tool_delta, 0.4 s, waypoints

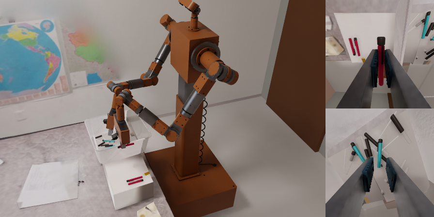R -320 1203 1500, -22 97 -10, 6 12 99, 20. L -215 1116 1281, -1 100 2, -35 -2 94, 9. Base. Camera 1408, 0 56 83, 100 0 0

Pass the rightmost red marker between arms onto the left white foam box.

R492494519490505502499 L495431585502500501491 B500500501
